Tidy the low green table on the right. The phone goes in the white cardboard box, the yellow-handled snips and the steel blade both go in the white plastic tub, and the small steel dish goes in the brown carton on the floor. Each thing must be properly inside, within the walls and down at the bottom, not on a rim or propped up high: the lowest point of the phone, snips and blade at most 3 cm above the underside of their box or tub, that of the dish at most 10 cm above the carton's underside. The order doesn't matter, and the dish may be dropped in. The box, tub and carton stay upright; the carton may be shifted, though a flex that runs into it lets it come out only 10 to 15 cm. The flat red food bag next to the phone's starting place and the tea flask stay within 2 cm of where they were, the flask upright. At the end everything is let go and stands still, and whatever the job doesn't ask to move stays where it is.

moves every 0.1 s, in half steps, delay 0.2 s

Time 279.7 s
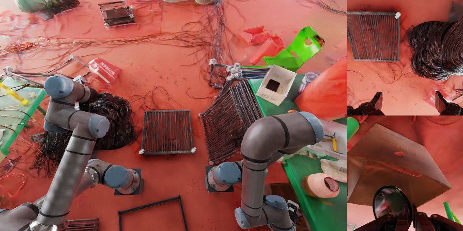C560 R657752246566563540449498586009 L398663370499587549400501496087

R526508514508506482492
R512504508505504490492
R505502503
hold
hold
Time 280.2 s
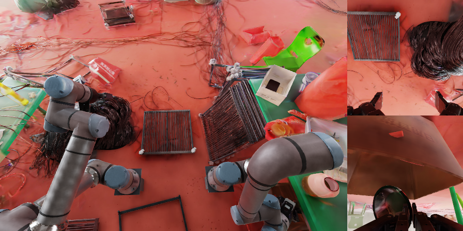C560 R664754249578548541453500588009 L398663370499587549400501496087

hold
hold
R500502503500500500540
R500500503500500500540
R500500503500500500540
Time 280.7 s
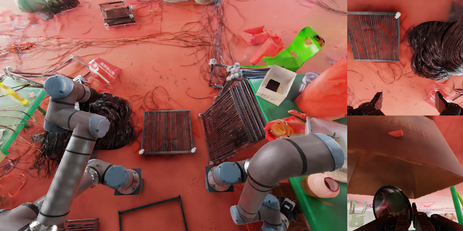C560 R664754249578547541453500589009 L398663370499587549400501496087

R500500500500500500540
R500500500500500500533
R500500500500500500518
hold
hold
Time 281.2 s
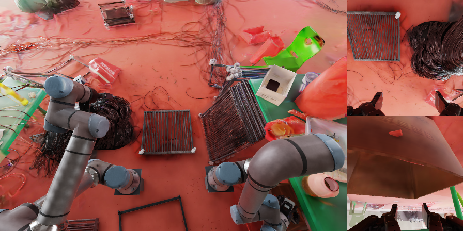C560 R664754250578547541454499589047 L398663370499587549400501496087

hold
hold
hold
hold
hold
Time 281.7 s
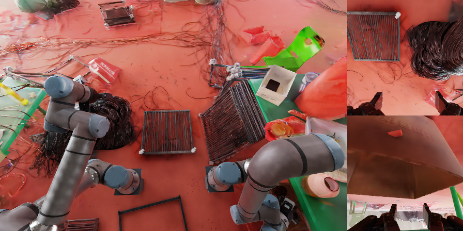C560 R664754250578547541454499589048 L398663370499587549400501496087

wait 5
R499502501500498503500
R491506508498494510500
R479510513496488522500
R467514517491484538500
R449516518484480552500
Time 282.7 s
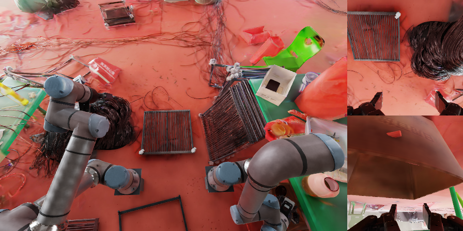C560 R664755250577548542453499588048 L398663370499587549400501496087

R434514513479480564500
R419508503472482574500
R407496486463486579500
R400480469457492581500
R398460455449500578500
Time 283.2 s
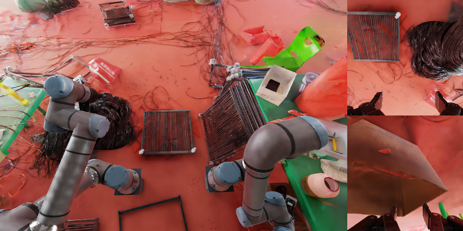C560 R656757253556570544445492583048 L398663370499587549400501496087

R401442444445506573500
R407428438444510563500
R418422439446512554500
R434424447454512541500
R453438459464510529500
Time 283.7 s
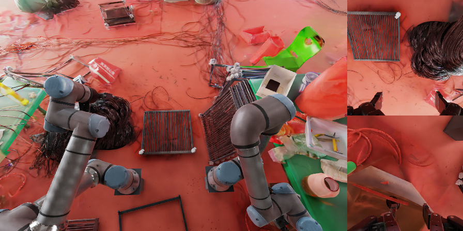C560 R641752246522595523448491585048 L398663370499587549400501496087

R470456473476508519500
R483474483485504511500
R492486491491502505500
R496492496
R499494499
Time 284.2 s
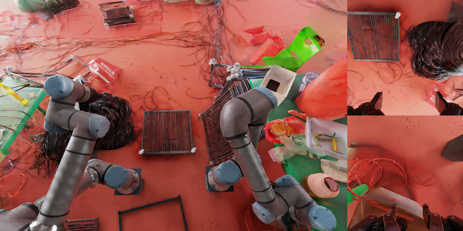C560 R634744241508600506453499588048 L398663370499587549400501496087

R500496497
R501496499
hold
hold
hold
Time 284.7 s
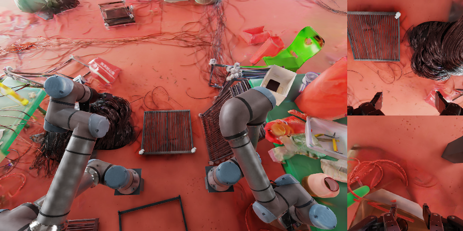C560 R633743241507600504453499588048 L398663370499587549400501496087

hold
hold
hold
hold
hold
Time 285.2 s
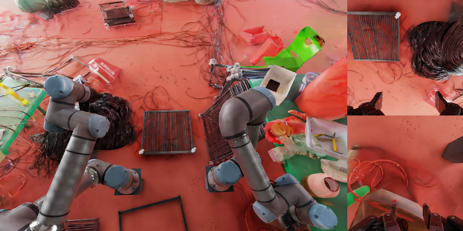C560 R634743241507600504453500588048 L398663370499587549400501496087

hold
hold
hold
hold
hold
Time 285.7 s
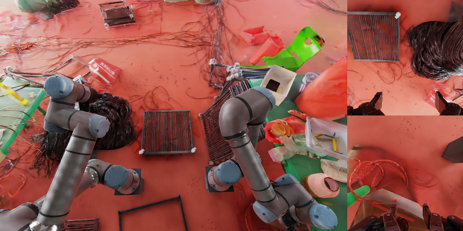C560 R634743240507600504453500588048 L398663370499587549400501496087

done
